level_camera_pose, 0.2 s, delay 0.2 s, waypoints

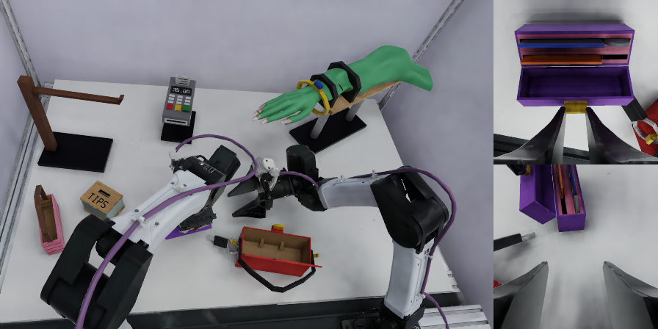R 119 800 458, -95 20 -22, -23 0 97, 55. L 9 773 375, -16 94 31, 93 4 36, 21. Camera 859, 15 80 58, 98 -18 0
R530700365405520478477500597055 L502693344484594531593504536021

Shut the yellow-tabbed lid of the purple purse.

R523704364407524472472500596055 L504693345489593535595500532000
